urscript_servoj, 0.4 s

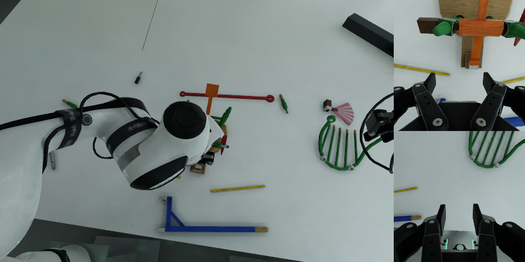R joints 17 -30 -13 -130 -7 102 6, 409 -384 311, 0 0 -100, 5 -100 0, 39. L joints -8 -10 -43 -138 1 136 -47, 352 57 122, 14 2 -99, -1 -100 -2, 77. Camera 140 8 756, 45 5 -89, 14 -99 1
servoj([0.3034, -0.5196, -0.2194, -2.2625, -0.1169, 1.7851, 0.1018]) # right
rq_move(140) # right
servoj([-0.1316, -0.1731, -0.7541, -2.4132, 0.0227, 2.3760, -0.8287]) # left
rq_move(32) # left

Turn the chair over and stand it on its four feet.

servoj([0.3041, -0.5205, -0.2161, -2.2646, -0.1173, 1.7841, 0.1053]) # right
rq_move(139) # right
servoj([-0.1212, 0.0192, -0.7819, -2.4006, 0.2625, 2.5266, -0.9889]) # left
rq_move(33) # left
